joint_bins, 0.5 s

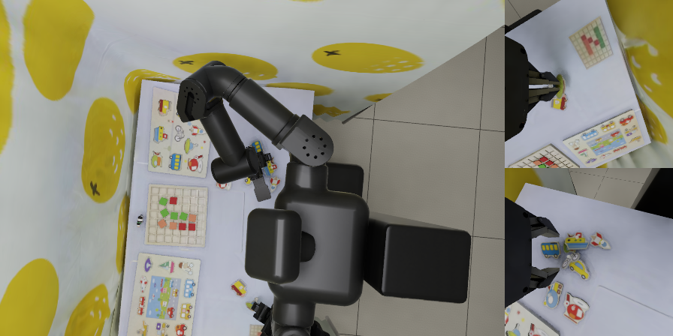R joints -96 -34 142 -147 -68 65 -14, 119 -217 62, -9 -12 -99, 91 39 -13, 65. L joints 85 22 13 -147 89 4 38, 71 295 64, 38 2 -93, 82 -46 33, 7. Camera 129 -119 1473, 0 -5 -100, -100 -10 0

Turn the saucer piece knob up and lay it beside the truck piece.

125 124 142 128 144 121 133 154 103 131 110 124 109 129 193 0
